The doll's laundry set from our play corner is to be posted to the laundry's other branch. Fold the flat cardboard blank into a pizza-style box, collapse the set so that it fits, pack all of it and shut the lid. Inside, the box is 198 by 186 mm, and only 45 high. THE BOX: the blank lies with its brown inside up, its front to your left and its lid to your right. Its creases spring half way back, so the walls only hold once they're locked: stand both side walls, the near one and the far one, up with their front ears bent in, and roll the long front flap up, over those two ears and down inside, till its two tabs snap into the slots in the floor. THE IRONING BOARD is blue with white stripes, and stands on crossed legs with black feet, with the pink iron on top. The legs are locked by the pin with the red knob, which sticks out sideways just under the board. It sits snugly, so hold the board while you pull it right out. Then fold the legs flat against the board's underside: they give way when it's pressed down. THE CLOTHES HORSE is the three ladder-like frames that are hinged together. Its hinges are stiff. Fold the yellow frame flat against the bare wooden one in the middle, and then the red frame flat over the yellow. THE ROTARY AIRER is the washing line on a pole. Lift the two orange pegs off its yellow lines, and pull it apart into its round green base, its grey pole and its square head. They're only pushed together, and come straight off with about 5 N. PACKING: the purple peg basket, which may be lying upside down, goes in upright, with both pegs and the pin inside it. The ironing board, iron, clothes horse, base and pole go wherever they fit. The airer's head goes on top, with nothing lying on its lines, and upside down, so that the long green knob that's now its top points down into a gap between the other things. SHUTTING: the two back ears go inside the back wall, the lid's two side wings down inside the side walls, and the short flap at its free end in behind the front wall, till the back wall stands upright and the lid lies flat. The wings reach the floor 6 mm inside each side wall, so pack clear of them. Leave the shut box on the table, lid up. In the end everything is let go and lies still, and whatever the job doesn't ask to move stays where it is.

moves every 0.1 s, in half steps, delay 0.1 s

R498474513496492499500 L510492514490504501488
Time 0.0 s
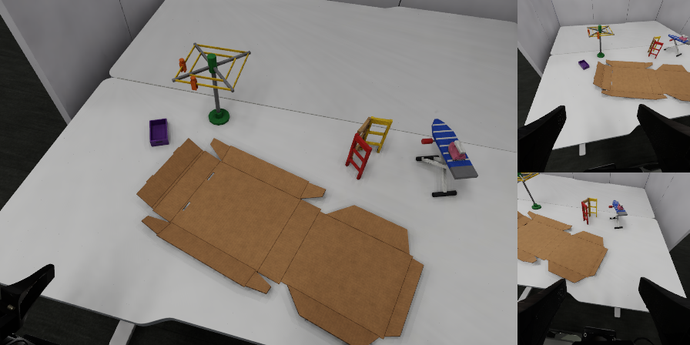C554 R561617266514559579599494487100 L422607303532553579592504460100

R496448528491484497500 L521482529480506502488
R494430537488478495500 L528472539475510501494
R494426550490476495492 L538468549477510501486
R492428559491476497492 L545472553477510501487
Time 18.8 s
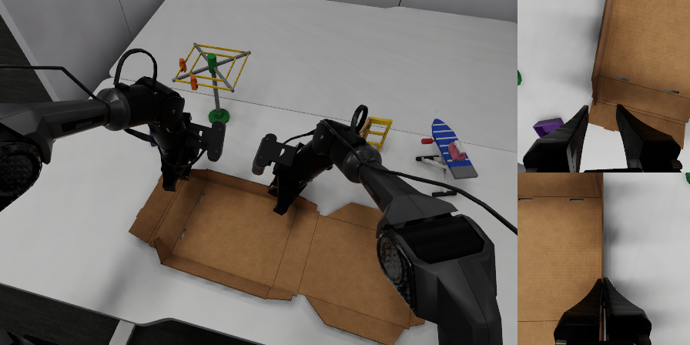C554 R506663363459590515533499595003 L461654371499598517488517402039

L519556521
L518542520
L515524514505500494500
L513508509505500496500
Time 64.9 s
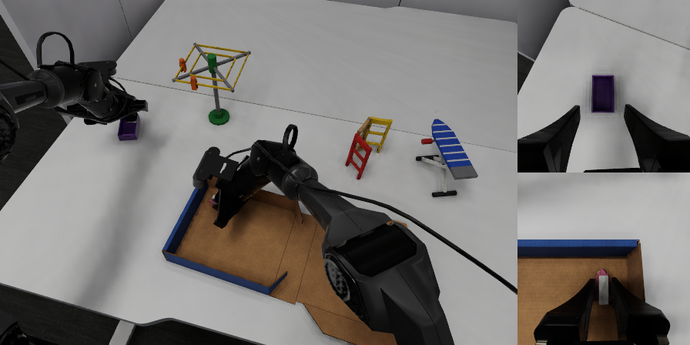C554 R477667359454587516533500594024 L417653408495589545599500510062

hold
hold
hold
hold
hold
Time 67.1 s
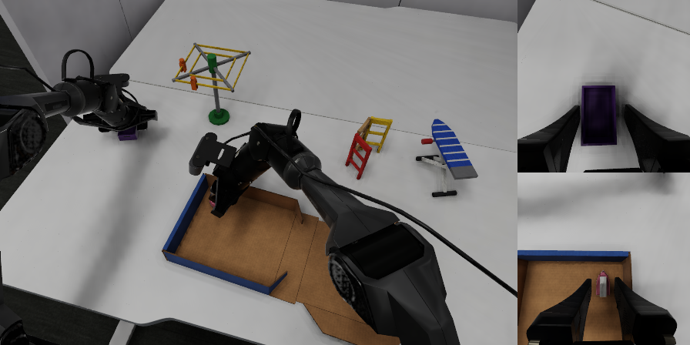C554 R477657359453587515532501595032 L418667415496589545600500508062

R504470499 L496500501
R506468500
R504472501
R504478499
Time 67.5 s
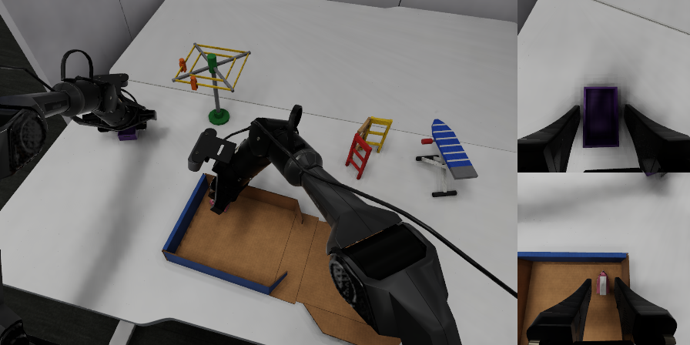C554 R477654359453587515532501595032 L417667416496589545600500509062

R504484499
R504486499
R504488501
R504488501
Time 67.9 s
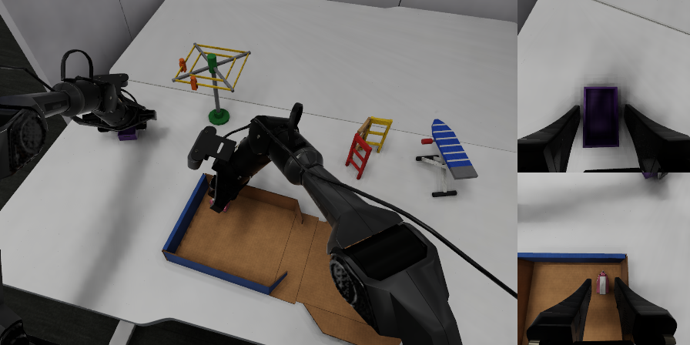C554 R477653359453587515532501595032 L417667416496589545600500509062

R504490499
R502492499
hold
hold
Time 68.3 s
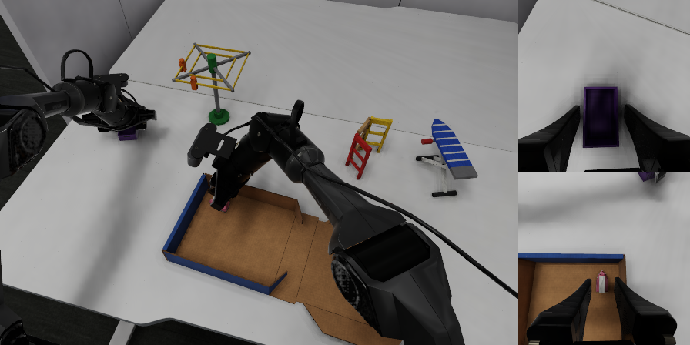C554 R477651359453587516532500595032 L417667416496589545600500509062

R502504499
R501504498
R499504498
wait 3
R530498502499508498500 L500500500500502500470
R560496505499516498500 L500500500500502500470
R580490509500522500500 L500500500500500500484
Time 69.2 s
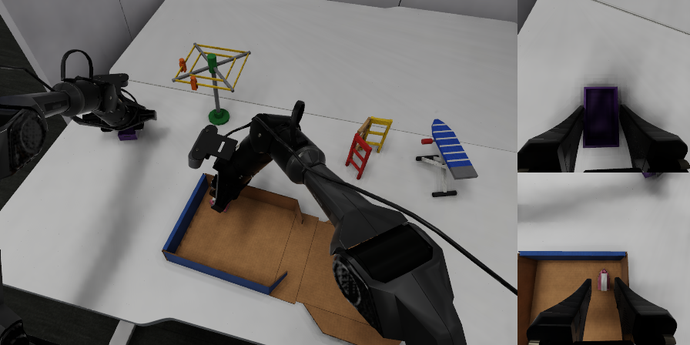C554 R479652358454588515533502594032 L417667416496589545600500508045

R565486520504520501500 L500500500500500500490
R567484522504520501506 L500500500500500500490
R570484519504522501506 L500500500500500500490
R582484517502524501500
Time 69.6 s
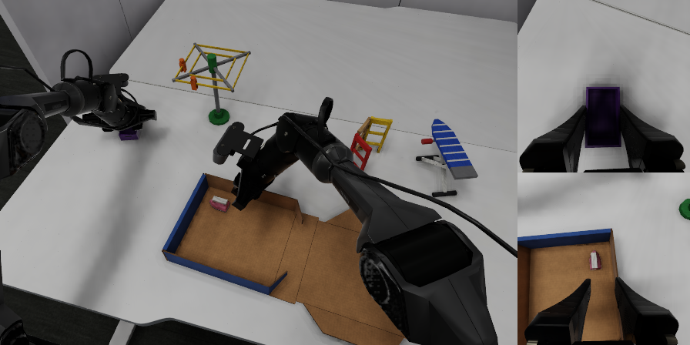C554 R490650359457588518543502590035 L417667416496589545600500508043

R564486518504520501500
R566486520504520501500
R572486516504520499500
R582486515502522499500
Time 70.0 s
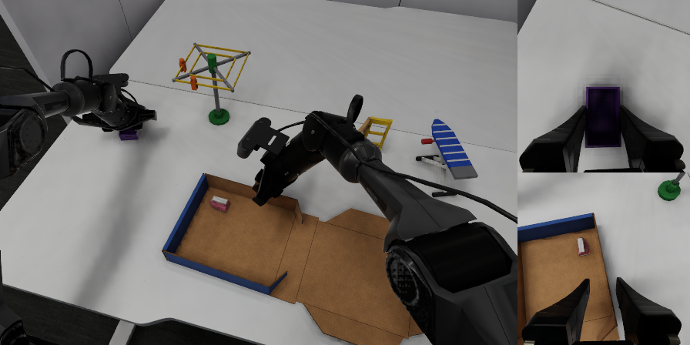C554 R501649360459589522552502585037 L417667416496589545600500508043

R565488516502518499500
R568488517504520499507 L500484494
R574488516504522499507 L500466487
R584486515504524499500 L501450481
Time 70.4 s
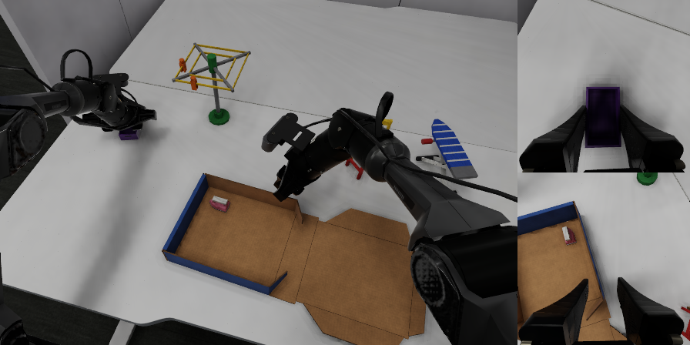C554 R513647361462589526561503580041 L417666416496589546600500508043

R567486515504518499500 L501462481
R567486515504518499500 L503458470
R574486516504520499500 L506452457
R586486514502524499500 L509440447
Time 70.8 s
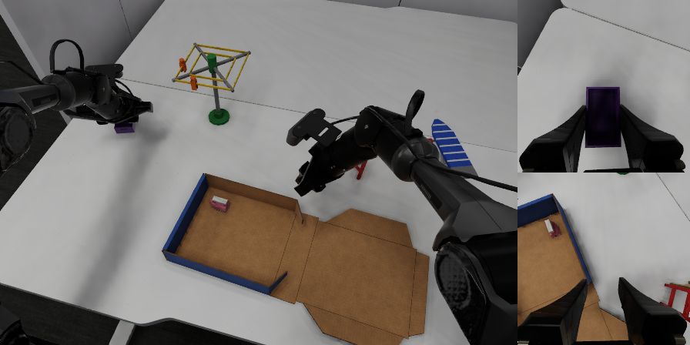C554 R524646362466589529568502573043 L417658414496588547600500509043

R567488513502520499500 L509454460
R569488513502520499508 L527468458496504501490
R574486511502520499508 L545478453494506502490
R584486510502522499500 L556478444494508502490
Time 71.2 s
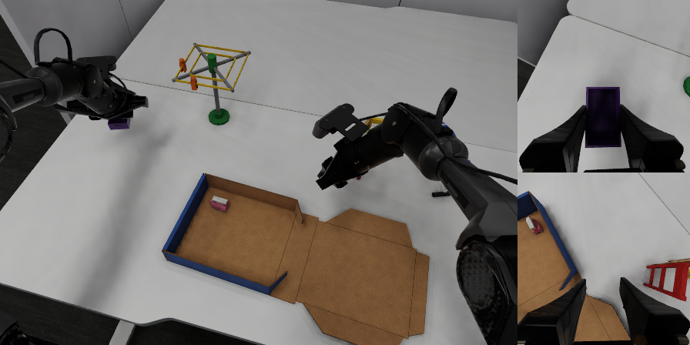C554 R535644363470590533576502565048 L419650408497588547600499508043

R567488509501518498500 L542484458494508502490
R569490507501518498500 L546484457496508501490
R573488505499520498500 L554486450496510501490
R583486506500522500500 L566484441496510501490
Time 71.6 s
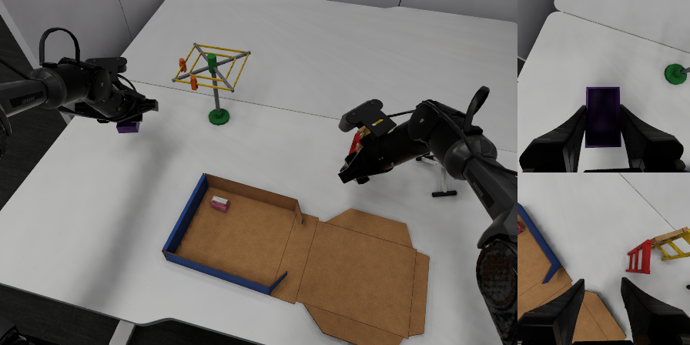C554 R546643365474590536582502557050 L426647403499588547600499505043

R566488505500516500500 L549488456497508503490
R567484509502516499507 L549492456497508503490
R574480509501518498507 L554496449497510503490
R584478510501522498500 L565496439497510503490
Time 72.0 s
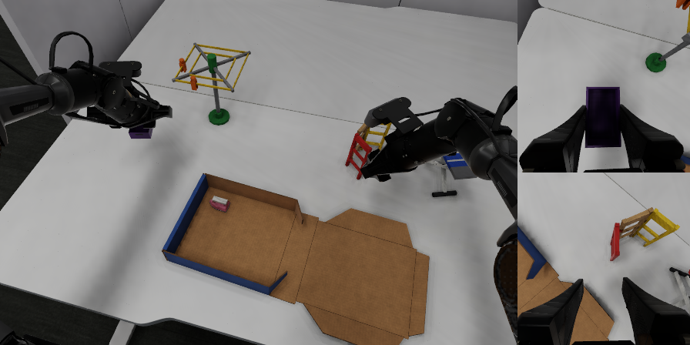C554 R557642365477590537588502548054 L435644396501588547600499500043

R567484509501518498500 L549496454497508503490
R567486509499518498500 L549498456499508502490
R573488507500520500500 L554500450497510503490
R584488508500522500500 L564502443497512503490
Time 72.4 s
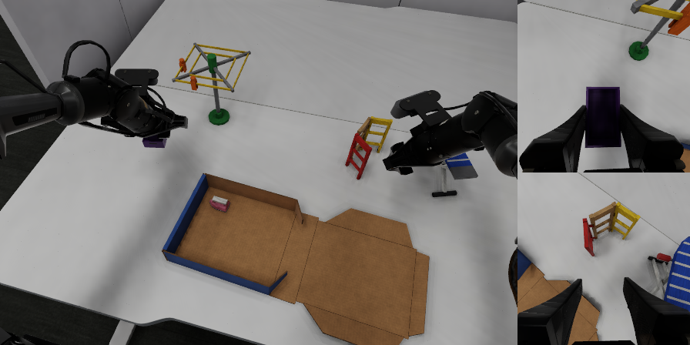C554 R570638366483590540593501538057 L445643388504589546600499494043

R567496507498516501500 L549502456499508502490
R569498507498518499508 L547502455499508502490
R573498507498518499508 L552502451499508502490
R586494508498522499500 L564502443499512502490
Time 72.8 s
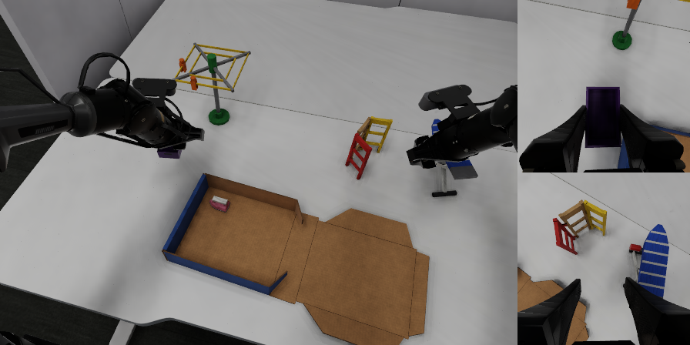C554 R581636367488590541596501528062 L455643381506589546599499489043

R568498505498518499500 L548502457499508502490
R568498505498518499500 L546504457499508504490
R573496505498520499500 L550504452499508504490
R585494506498522501500 L560506442497510505490
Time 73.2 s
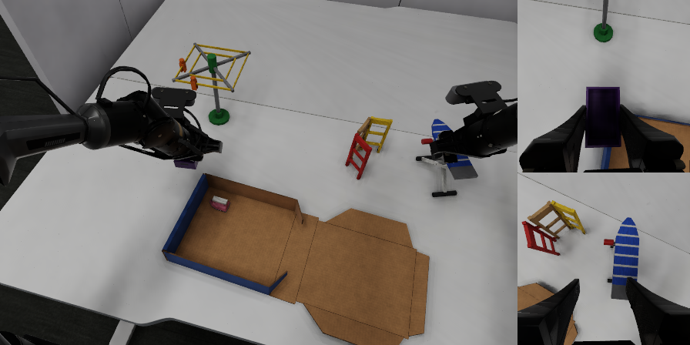C554 R593635368493591541598500517064 L464643375509588546599498484043

R568496503498516501500 L543506454497508505490
R540502501498510501500 L541508454497508505490
R515506502 L546514451499508504490
R503506503 L558518443497510505490
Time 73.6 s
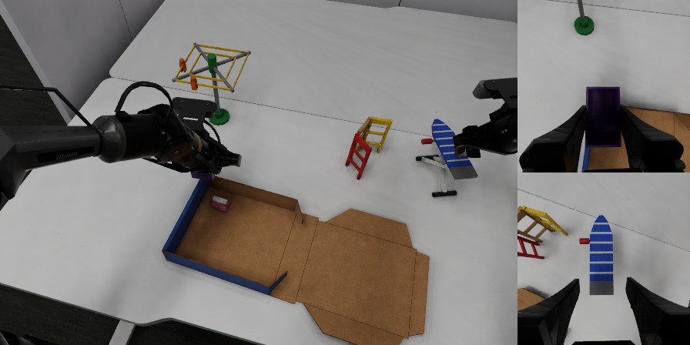C554 R603633368496591541600500509064 L474643368512588545598498479043

R501506504 L539518457498508507490
R501504504 L539524457498508507490
R501504504 L545528455498508507490
L557532447498510507490
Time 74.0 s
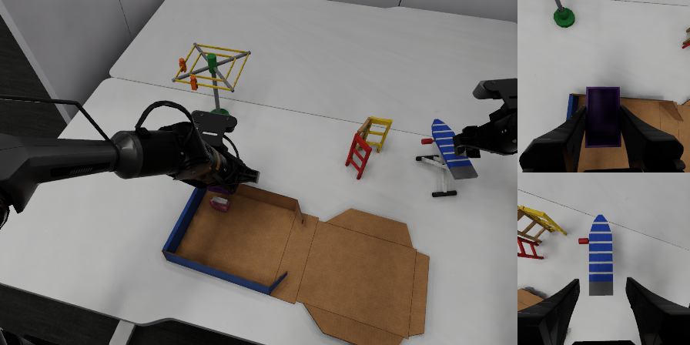C554 R603634369496591541600500508064 L483645361514588544597498474043

L540524461500506506490
L540530467501506504490
L541538469501506504490
L536534473501506504490
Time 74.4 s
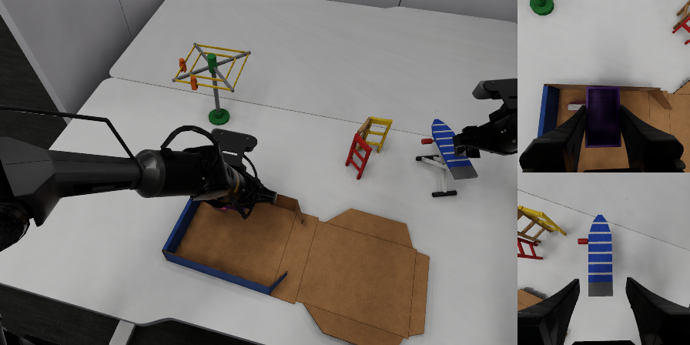C554 R603634369497591541600500508064 L490649355515589543595498470043

L526540484
L517542493
L510546497
L507544496
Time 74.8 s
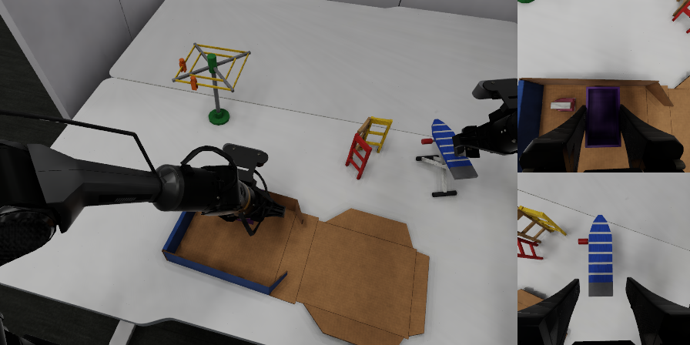C554 R603634369497591541600500508064 L494656352515589543595499469043

L502534493
L500530492
L498528492
L498528492
